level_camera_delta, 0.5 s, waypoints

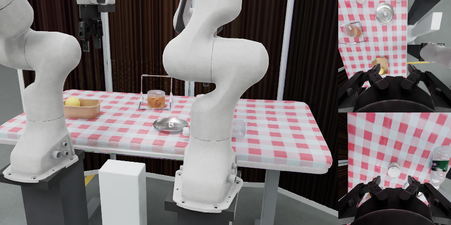R 146 368 1405, 0 100 0, 9 0 -100, 85. L -285 208 1283, -1 100 -4, -26 -4 -97, 85. Camera 518, 0 34 94, 100 0 0

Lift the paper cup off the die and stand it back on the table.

done
